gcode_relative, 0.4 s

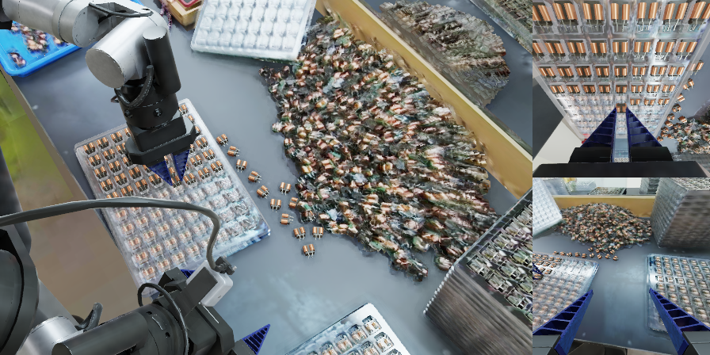R 245 -215 131, 81 12 -57, 13 -99 -3, 103. L 289 71 51, -2 -18 -98, 100 -9 0, 18. Camera 115 -467 914, 30 44 -85, 82 -57 0

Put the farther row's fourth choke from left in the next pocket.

T2 G91 G1 X0.5 Y0.3 Z-4.5 A0.0 B0.0 C0.0 S4.7
